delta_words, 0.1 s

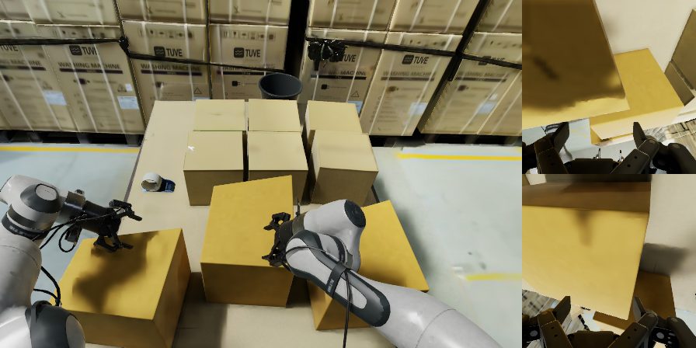R 58 861 534, -53 81 25, -6 27 -96, 89. L -334 865 559, 75 66 7, 9 -20 98, 89. Camera 1235, 4 72 69, 100 -5 0

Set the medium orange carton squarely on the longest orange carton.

R right 95 down 1 away 3 tipaway 3 ccw 2 close 1 L right 86 down 7 near 2 tipaway 2 ccw 3 tipleft 4
